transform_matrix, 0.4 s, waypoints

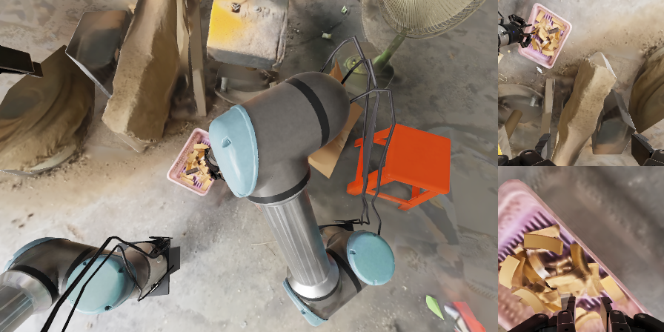R 356 111 -354, 3 31 -95, -96 -27 -11, 31. L 375 366 239, 50 -2 -87, 0 100 -2, 88. Camera 80 -1 566, 29 -7 -96, -9 -100 4
right matrix: 0.288 -0.957 0.025 0.356 -0.912 -0.267 0.312 0.111 -0.292 -0.113 -0.950 -0.354; gripper: 0.031
left matrix: -0.868 0.005 0.497 0.375 -0.004 1.000 -0.015 0.366 -0.497 -0.015 -0.868 0.239; gripper: 0.088

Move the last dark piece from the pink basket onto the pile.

right matrix: 0.353 -0.936 0.000 0.367 -0.862 -0.325 0.389 0.184 -0.364 -0.138 -0.921 -0.327
